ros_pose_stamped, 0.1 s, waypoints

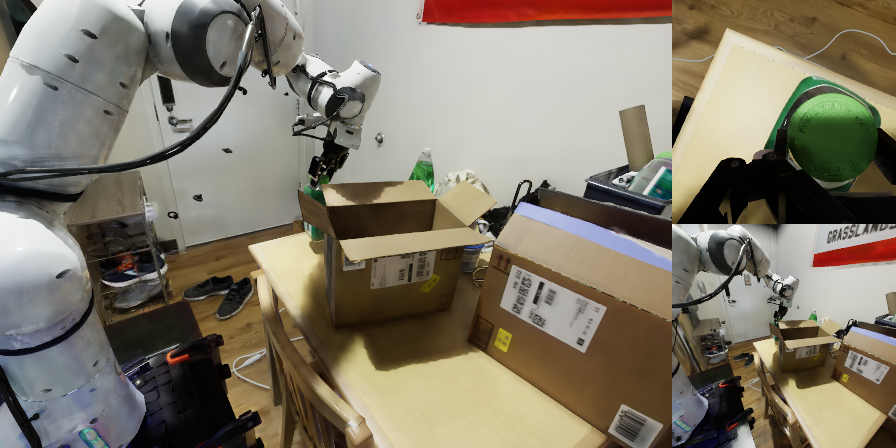R 626 336 230, -16 36 -92, 95 32 -3, 58. Camera 120 -470 602, 51 72 -48, 83 -56 3
pose: {position: {x: 0.6257, y: 0.3359, z: 0.2297}, orientation: {x: -0.572, y: -0.795, z: -0.103, w: 0.174}}
gripper: {position: 0.0581}

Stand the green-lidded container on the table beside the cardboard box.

pose: {position: {x: 0.6241, y: 0.3437, z: 0.1946}, orientation: {x: -0.566, y: -0.796, z: -0.123, w: 0.175}}
gripper: {position: 0.0180}
